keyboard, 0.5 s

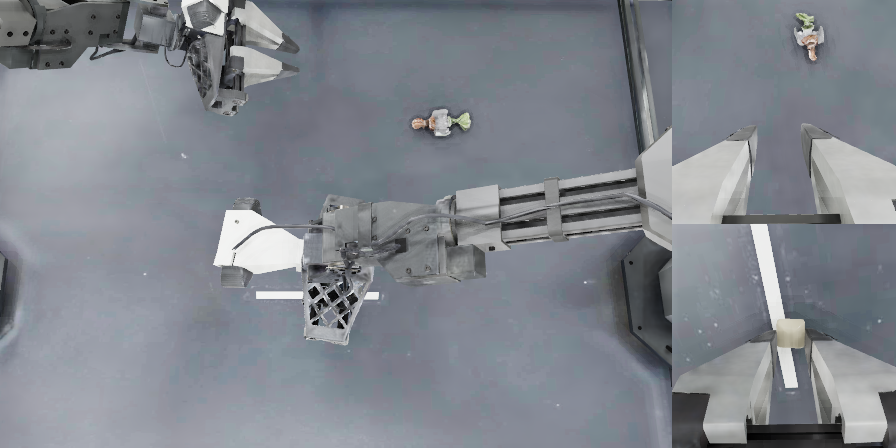R 9 776 153, -3 100 1, 15 0 99, 15. L -44 705 402, 90 44 1, 1 1 -100, 24. Camera 810, 2 96 28, 100 -2 0

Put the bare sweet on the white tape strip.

R> f10 x3 L> x1
